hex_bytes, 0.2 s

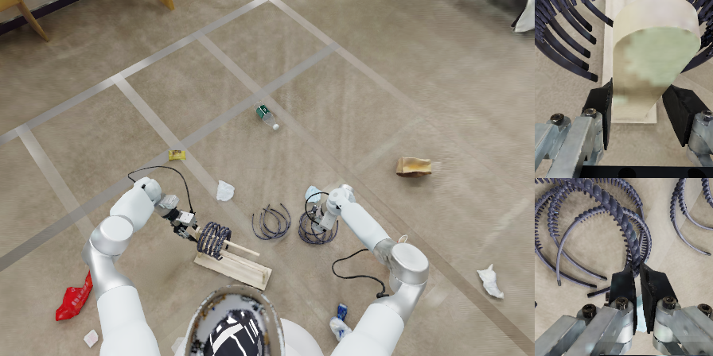R 229 1386 503, -19 97 12, -88 -23 42, 6. L -248 1347 407, 55 76 -35, -37 -16 -92, 38. Camera 1510, 2 89 45, 100 -2 0

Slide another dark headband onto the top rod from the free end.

85585379F77181C8ACFFF800800800800800800FFF
